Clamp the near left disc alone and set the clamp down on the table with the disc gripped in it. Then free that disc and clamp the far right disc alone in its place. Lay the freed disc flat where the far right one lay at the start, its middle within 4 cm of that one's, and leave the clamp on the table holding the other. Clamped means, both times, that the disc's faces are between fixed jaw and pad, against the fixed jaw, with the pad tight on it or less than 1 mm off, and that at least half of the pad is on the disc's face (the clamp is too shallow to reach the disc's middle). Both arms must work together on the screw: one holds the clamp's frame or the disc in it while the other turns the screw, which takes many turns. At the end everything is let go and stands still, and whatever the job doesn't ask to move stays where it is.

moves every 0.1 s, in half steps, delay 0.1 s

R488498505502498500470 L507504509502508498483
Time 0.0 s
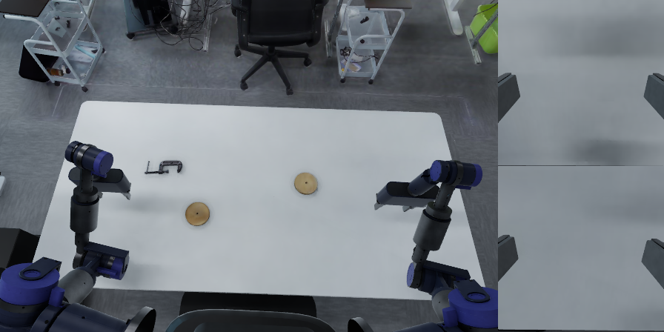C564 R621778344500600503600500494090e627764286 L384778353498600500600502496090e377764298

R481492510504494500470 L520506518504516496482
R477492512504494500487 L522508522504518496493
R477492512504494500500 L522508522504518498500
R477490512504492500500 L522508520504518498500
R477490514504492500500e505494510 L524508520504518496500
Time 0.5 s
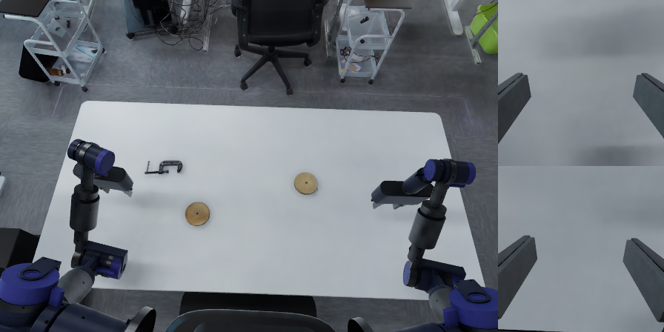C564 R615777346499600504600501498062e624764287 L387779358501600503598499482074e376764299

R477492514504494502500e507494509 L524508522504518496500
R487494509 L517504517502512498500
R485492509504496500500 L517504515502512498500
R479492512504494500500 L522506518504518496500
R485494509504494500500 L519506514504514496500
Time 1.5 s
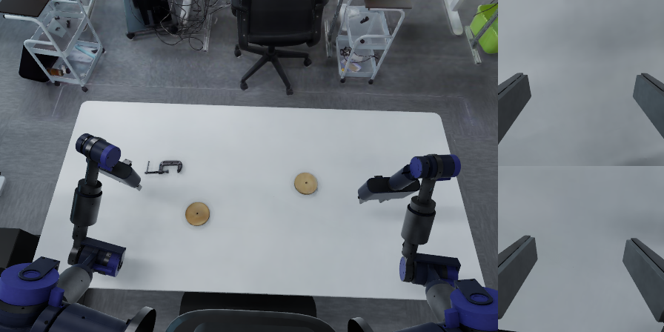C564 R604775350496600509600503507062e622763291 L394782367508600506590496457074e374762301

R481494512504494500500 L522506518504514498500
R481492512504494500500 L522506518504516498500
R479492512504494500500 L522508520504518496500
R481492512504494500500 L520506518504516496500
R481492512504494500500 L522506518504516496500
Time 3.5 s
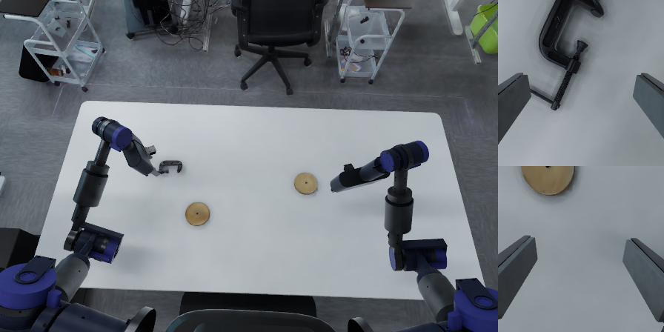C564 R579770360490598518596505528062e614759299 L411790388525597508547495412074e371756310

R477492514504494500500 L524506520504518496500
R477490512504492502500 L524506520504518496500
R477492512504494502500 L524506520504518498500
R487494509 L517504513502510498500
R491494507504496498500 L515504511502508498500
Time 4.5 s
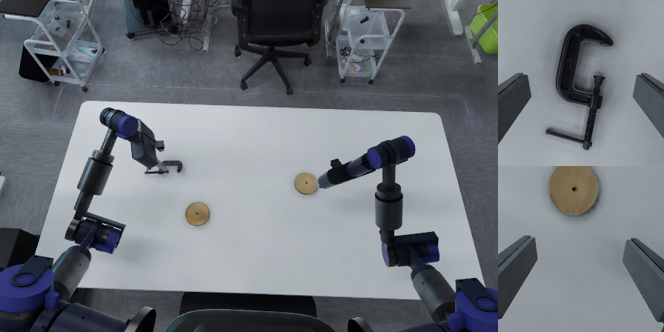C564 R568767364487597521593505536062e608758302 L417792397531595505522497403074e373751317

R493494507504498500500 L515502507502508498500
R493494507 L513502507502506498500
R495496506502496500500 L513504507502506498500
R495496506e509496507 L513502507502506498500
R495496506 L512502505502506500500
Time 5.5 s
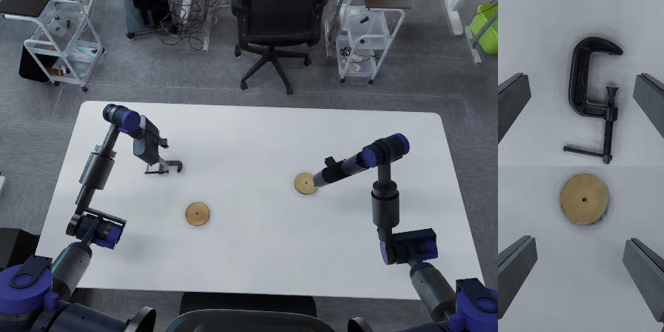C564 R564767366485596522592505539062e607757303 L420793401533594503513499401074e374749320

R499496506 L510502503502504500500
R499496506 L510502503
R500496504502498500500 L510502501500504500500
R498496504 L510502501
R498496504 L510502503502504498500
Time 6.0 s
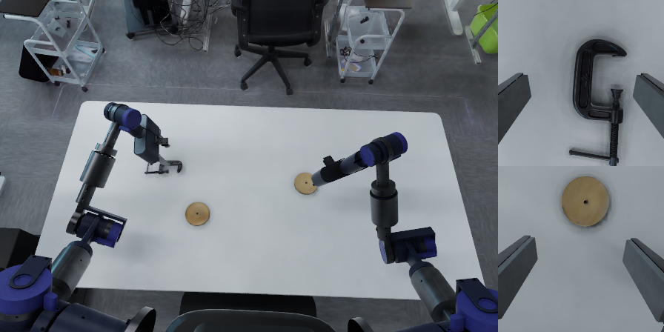C564 R563766366485596522592505540062e606756304 L421794402533594503510499401074e374748321

R498496504 L510502503
R498498504502498500500 L510502501500504500500
R499498506 L510502501
R501496506 L510500503502504498500
R500496504 L510500501
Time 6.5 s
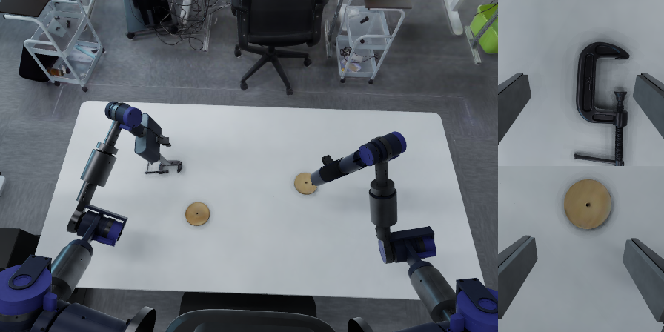C564 R561766367485596522591505540062e606756304 L421794403534594502507500400074e375747321

R502496502 L508502499
R504498502 L508502499
R504498504 L508500499
R502498504 L504500500
hold
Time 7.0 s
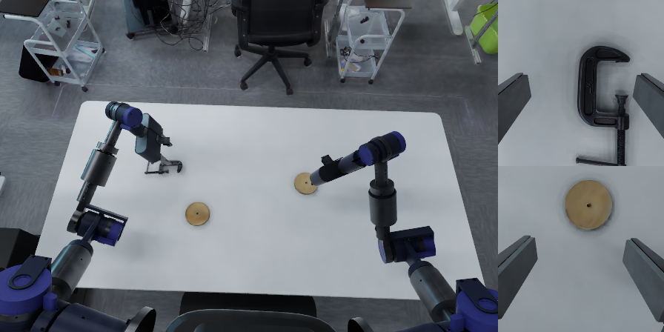C564 R561766367484596523591505541062e606756304 L422794403535594503506500400074e375748321

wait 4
L498512498500498502460
L496522496500498502460
L495526494500500500478
L495522494500500500495
L495520494
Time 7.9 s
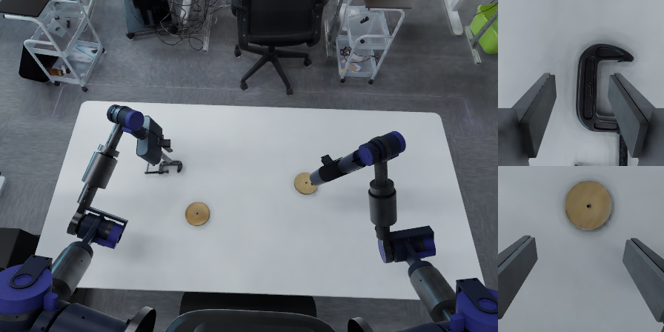C564 R561766367485596523591505541062e606756304 L422798402535594503507501400035e375749320

L496514498
L498514498
L498514498
L498514498
L498514498
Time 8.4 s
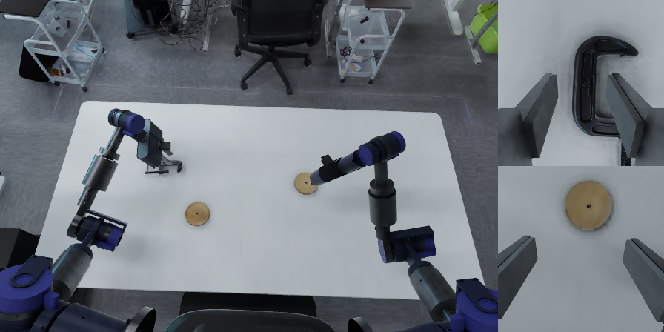C564 R561766367485596523591505541062e606756304 L422801402534594503507501400034e374750318

L498512498
L498510500502498500500
L498510500
L498510498
L500506498
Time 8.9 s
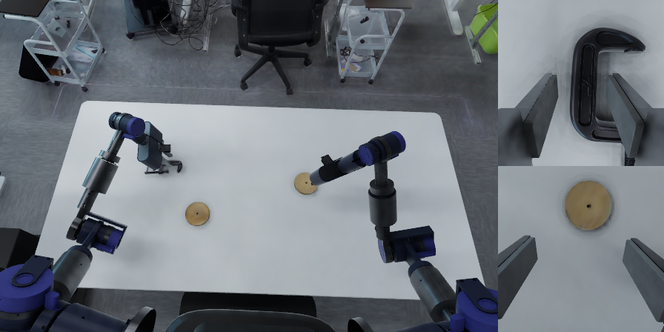C564 R561766367485596523591505541062e606756304 L421805402534594504508501400034e374751317

L500506500
L500506500
L500506500
L498506500
L500506500
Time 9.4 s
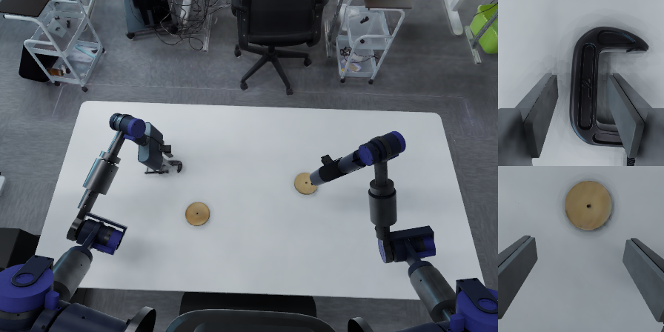C564 R561766367485596523591505541062e606756304 L421806402535594504508502400034e374752316

L500504500
L500504500
L500506500
L500506500
L498504500
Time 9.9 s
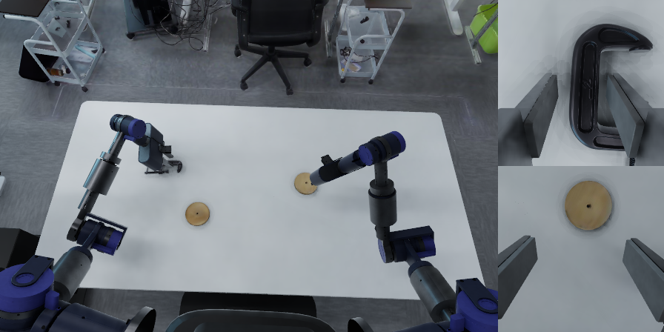C564 R561766367485596523591505541062e606756304 L421807402535594504508502400034e374752316

L498504500
L500506500
L500506500
L500504500
hold
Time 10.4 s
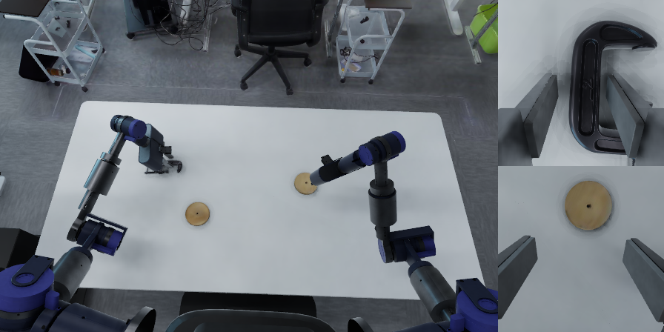C564 R561766367485596523591505541062e606756304 L421808402535594504508502400034e374752316

hold
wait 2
L500500498500500500466
L500500498500500500466
L500500500500500500478
L500500500500500500478
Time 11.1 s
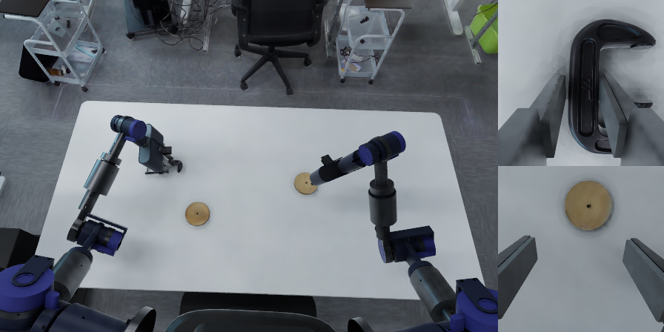C564 R561766367485596523591505541062e606756304 L421808402535594504508502400023e375752316

L500500500500500500478
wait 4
L504490498498494504490
L508478497497488506490
L512476497497488506490
L518482496497482508490
L522486494495474512490
L518492496497484508490
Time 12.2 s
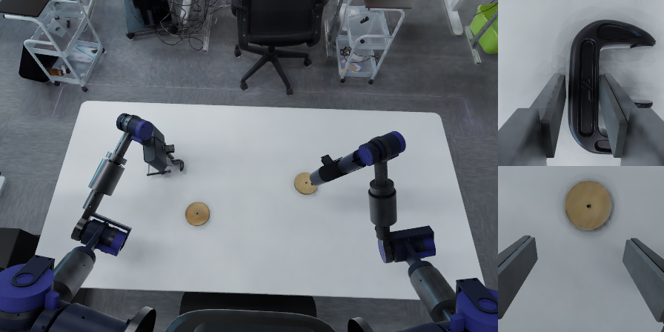C564 R561766367485596523591505541062e606756304 L424805400527596505522499403023e378752317

L518492496497484508490
L520490494495474512490
L518492496497482508490
L516492497497482508490
L520488494495474512490
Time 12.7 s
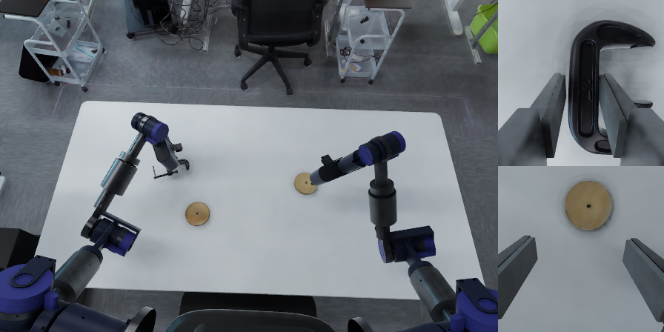C564 R561766367485596523591505541062e605756304 L428803399516599506543498410023e386751319

R490498503502496500489 L527486492493474515490
R479494508504494502489 L526486494493472515490
R483496508502496502495 L518490496497482510490
R482496506502496500500 L518492496495482506490
R477494508504494500500 L521492492489474507490
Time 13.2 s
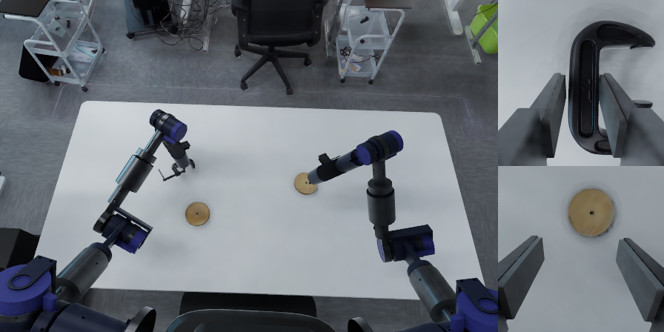C564 R558765368484596524590504544052e604755305 L433800397506600503560499420023e395749321

R473494508504494502500 L528486494487472509490
R475494508502494502500 L528486494487472509490
R475494508502494502500 L526486494489472507490
R475494510502494502500 L526488494489472507490
R475496508502494500500 L526488494487474509490
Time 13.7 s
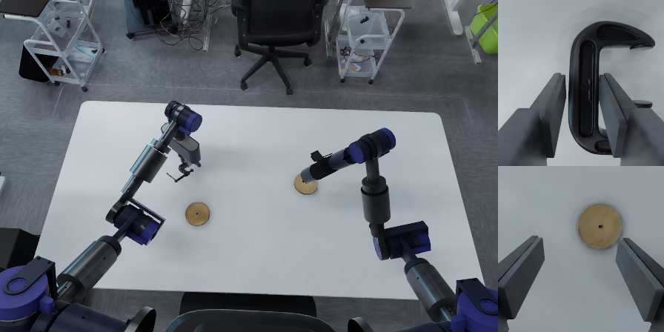C564 R552763371481595526587504548052e601754306 L439797395499600491579496439023e406742327

R475494508504494500500 L526486494487474509490
R475494508504494502500 L526484494489472507490
R475494508 L526486494489472507490
R475494508502494502500 L526488494486472505490
R475494510504494502500 L528486494486472501490
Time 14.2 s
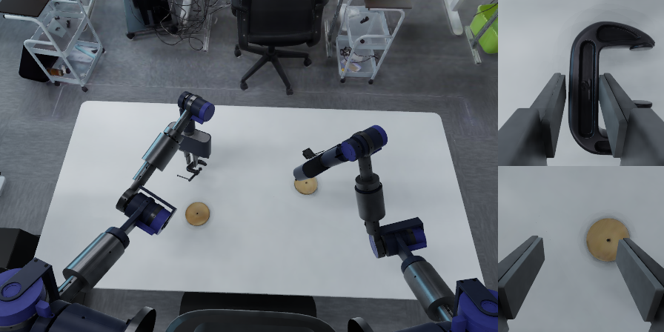C564 R545762373479594527585503553052e598753308 L446795393495598478593497463023e415732333

R475494510502494500500 L528486494486472499490
R475494508502494500500 L528488494484472499490
R475494508504494502500 L526488494484472499490
R475496508504494502500 L526486494486472499490
R475494508 L528488494486472499490
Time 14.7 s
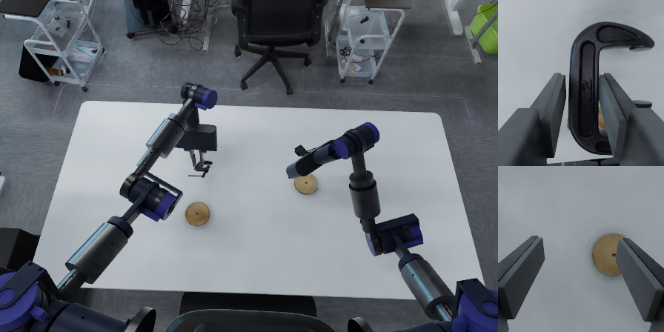C564 R538761375477593529582502558052e595751309 L452792391502593464599494490023e420719339

R475494508502494502500 L528488494486472499490
R475494508502494502500 L528486494486472499490
R475494508502494500500 L526486494484472499490e513396531
R475494508504494500500 L526486496486472497490e500420526
R475494508504494502500 L524484500487470493490
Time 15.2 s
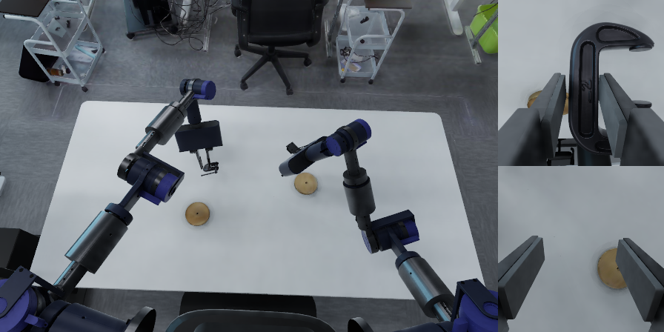C564 R532759378474592530579502562052e592749311 L460790389514588454598493517023e423704344

R477496508502494502500 L528492494485472491490
R477494508502494502500 L526492494485472491490
R475494508 L526492494485472491490
R475494508502496500500 L526492494487472491490
R475494508504494502500 L526492494487472491490
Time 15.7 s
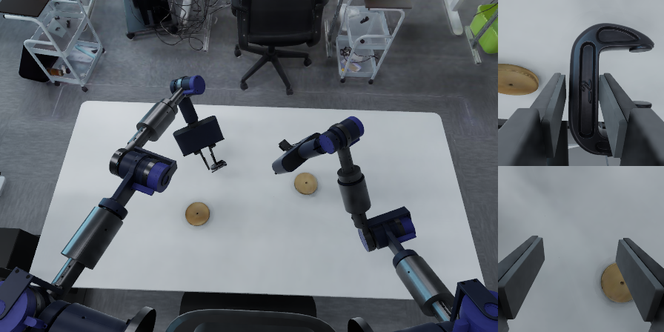C564 R525758380472591531575501566052e589748312 L467788386535578449588491546023e418698348

R477494508504494502500 L524488496487470493490e486426519
R477496508502494500500 L526488498487470493490e481440516
R475494508502494502500 L528488496489470491490
R475494508502494502500 L526490496491470489490
R477494508502494500500 L526490496493472487490
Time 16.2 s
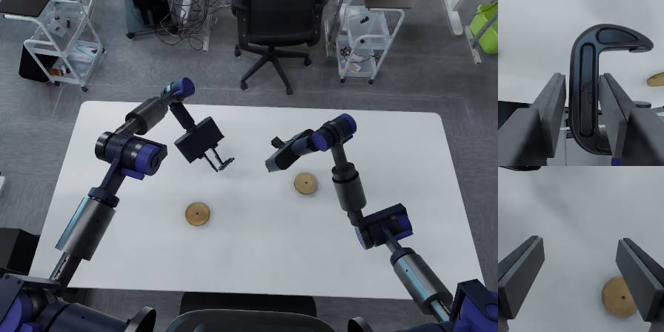C564 R519757382469590532572500570052e586746313 L473786385552571452573491568023e414686351

R477494508504496500500e478496496 L526492496493472485490
R475494508504496502500e475498494 L526492496493470485490
R475496508502494502500 L526492496495470486490
R477496508502494502500 L524490498495472486490
R486496505 L514492501495484492490
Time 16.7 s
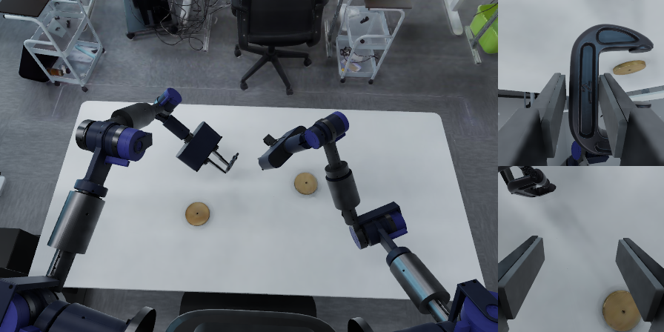C564 R512755385467588533568498573052e582744313 L481784384574559467549487586023e406675353

R488496503 L512496499495484492490e492490501
R484496505502496500500 L518496496495480490490
R484496505 L516496497495482492490
R486498503500496500500e484498495 L514494499497484492490
R486496503e481498494 L514496499497482492490
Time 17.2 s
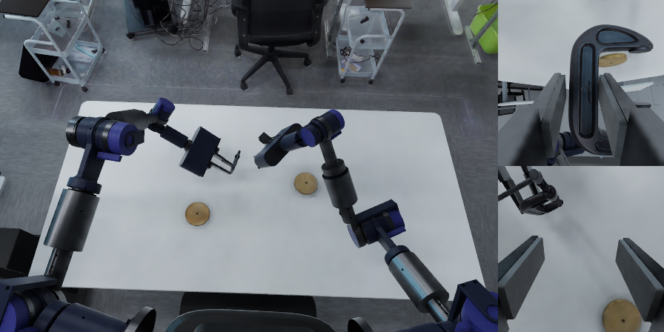C564 R509754386466588533566498575052e580743314 L484784383581553475536488592023e403673353

R486496503502498502500 L514496497495484492490
R488498505 L512494499495486492490
R490500503 L506498499498492496490
R490498503500498500500
R492498503
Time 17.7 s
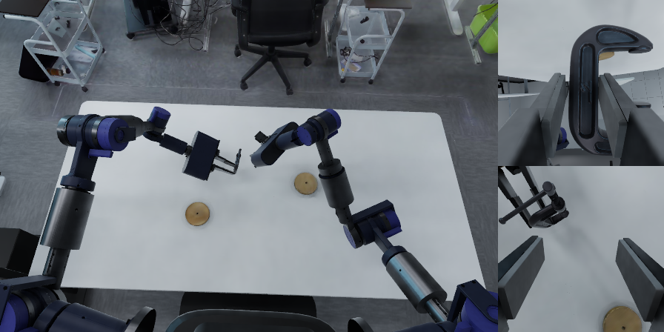C564 R506754387465588533565497576052e578742313 L486783382586548483525489596023e399672354

R494498503502498500500
R492498503
R492498503500498502500
R494498501
R496500500
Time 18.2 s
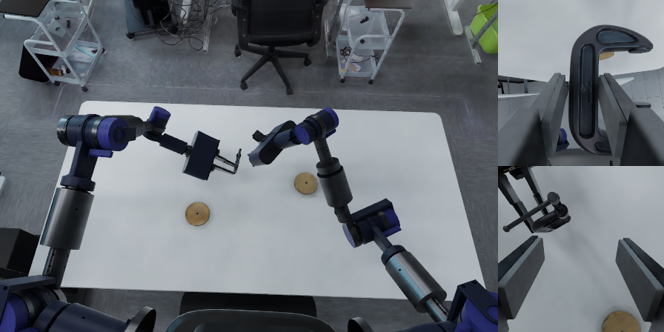C564 R504753387464587533563497577052e577742313 L487783382586548483525489596023e399672354

R496500500
R496500502502498500500
R494498503
R496498500e490498495
R496500500
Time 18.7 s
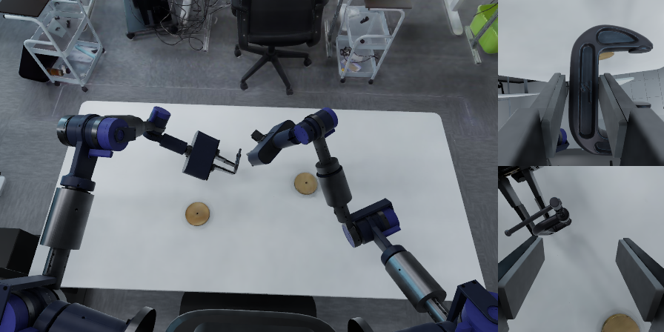C564 R503753388463587534563496578052e576741313 L487783382586548483525489596023e399672354

R494500501
R494500503500498500500
R496498502
R496498502
hold
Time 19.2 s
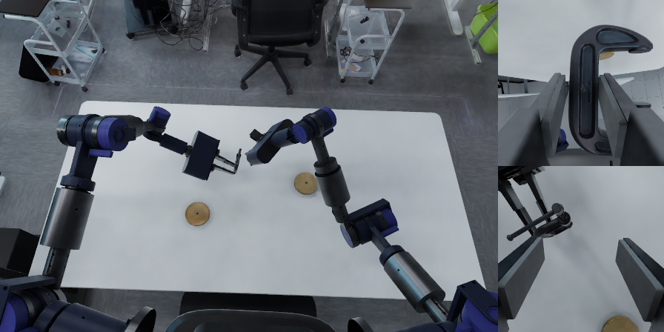C564 R502753388463587533562496578052e575741313 L487783382586548483525489596023e399672354

hold
hold
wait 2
R491504493500500502460
R481510486498502504460
R487508491498502504467
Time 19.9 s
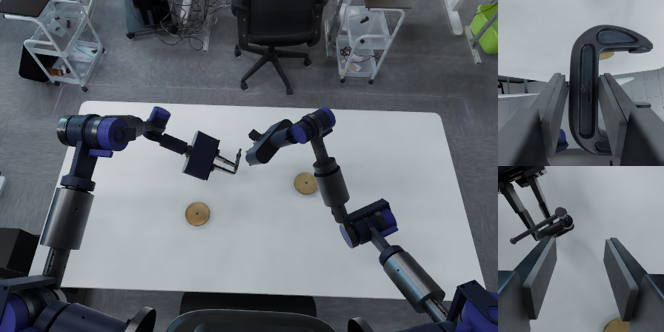C564 R501753388462586533562497578025e575741313 L487783382586548483525489596023e399672354

R490512495498500502484
R487520493498502502500
R490526497
R494528501
R496528502
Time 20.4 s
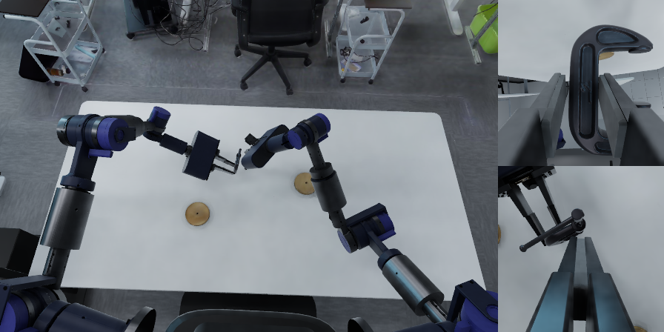C564 R497757386461586533563499578000e574744310 L487783382586548483525489596023e399672354

R496530502
R498518502
R493506491
R486502481
R482502477e502504498
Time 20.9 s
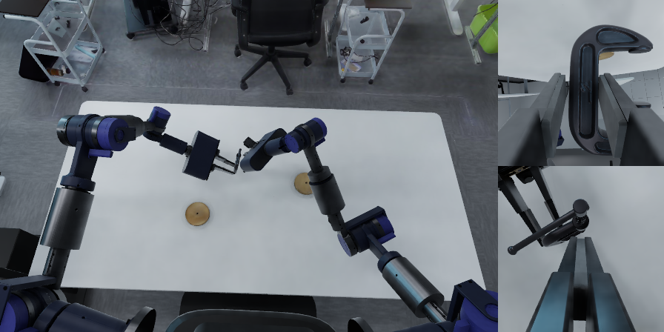C564 R495762385461586533563499578000e574745308 L487783382586548483525489596023e399672354

R479500486e500498504
R473496494
R482496500
R482496506
R481496514
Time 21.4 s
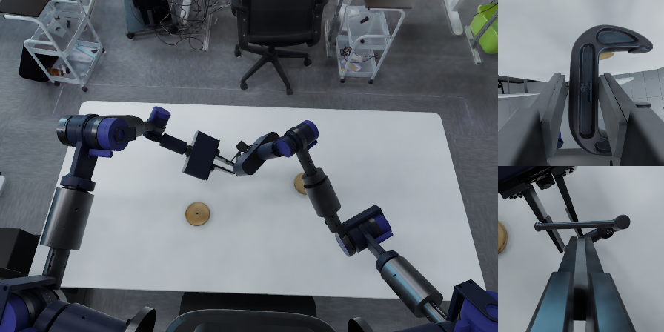C564 R491762383461586533563499578000e572744308 L487783382586548483525489596023e399672354

R477494518
R477492518
R477494516
R477494518
R477494518e493478517
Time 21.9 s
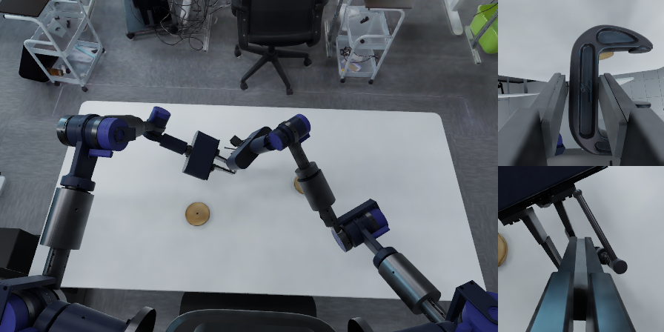C564 R485761387461586533563499577000e568740311 L487783383586548483525489596023e398672354

R483494514e497482514
R492494519
R496496524
R498498518
R505498516
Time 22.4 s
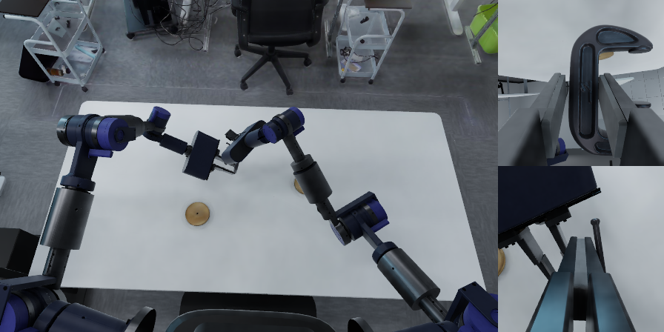C564 R482760392461586533563499577000e567735314 L487783383586548483525489596023e398672354

R514500519
R518500523
R520500522
R518500523
R511500515
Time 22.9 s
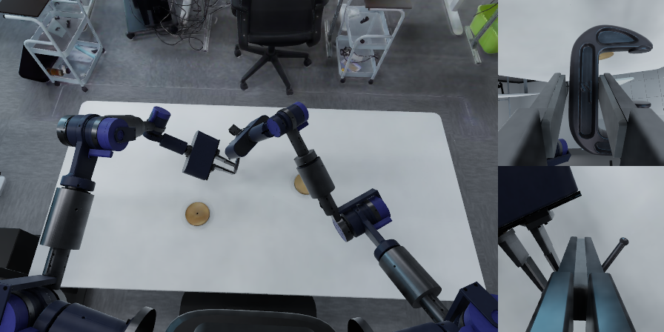C564 R485759397460586532563500578000e569734316 L487783383586548483525489596023e398672354

R517502507
R524504502
R518502502
R516504495
R519506486
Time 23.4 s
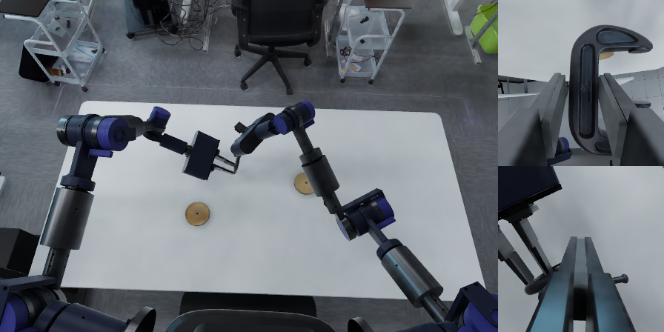C564 R489759399460586533563499578000e571735317 L487783382586548483525489596023e398672354

R523508482
R525508482
R525508482
R523508482e506524481
R523508482e506522481
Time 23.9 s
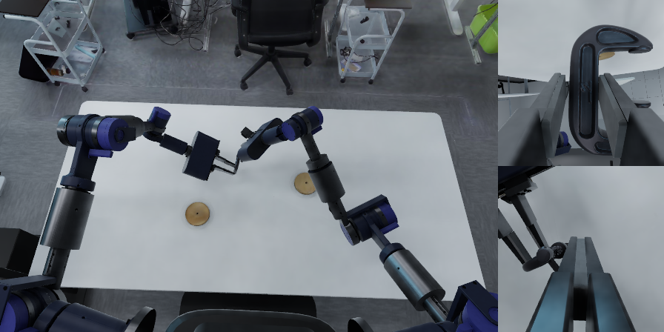C564 R495761394461586533563499578000e575740314 L487783382586548483525489596023e399672354

R517506486
R510506481
R506506473
R502504482
R493502485
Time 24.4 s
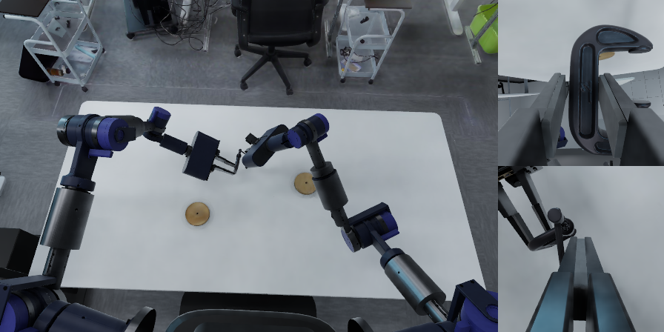C564 R498762389460586533563499578000e576744310 L487783382586548483525489596023e399672354

R484502481
R484502477
R482500477
R482502475
R491502485
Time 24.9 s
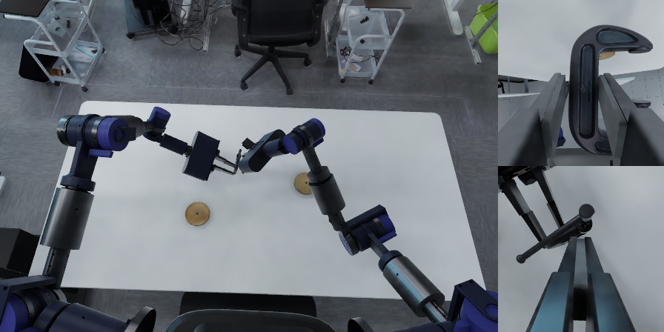C564 R495762385461586533563499577000e575745309 L487783382586548483525489596023e399672354

R485500493
R476498498
R482498498
R484496505
R479494514
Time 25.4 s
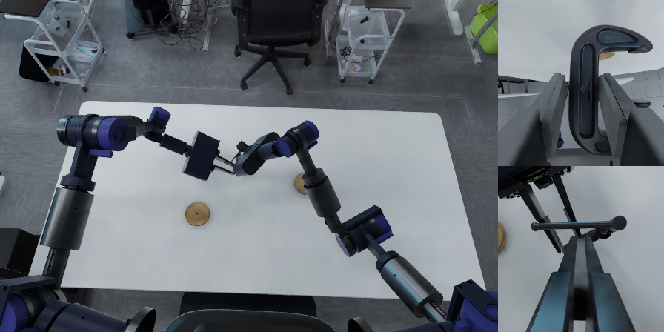C564 R491762383461586533563499578000e572744308 L487783382586548483525489596023e399672354

R477494518e496480518
R477494518e496480518
R477494518
R477494518
R477492518
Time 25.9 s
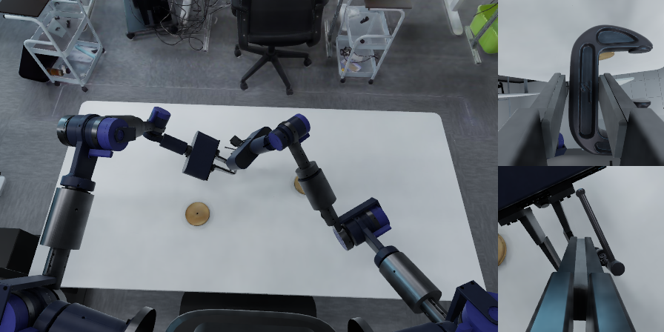C564 R485761387461586533563499578000e569740311 L487783382586548483525489596023e399672354

R483494514
R492496519
R496496524
R498496518
R507498515
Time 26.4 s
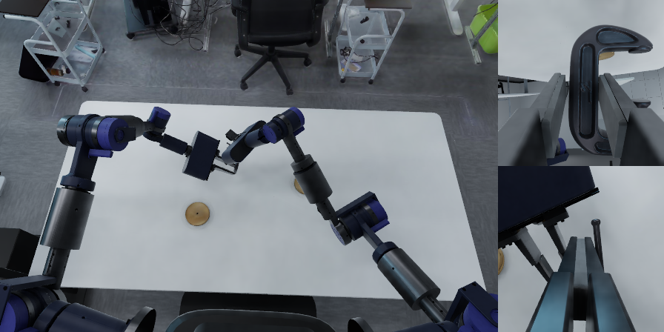C564 R482760393461586533563499577000e567735314 L487783382586548483525489596023e399672354

R516500519
R518500523
R518500525
R518500525
R511500513
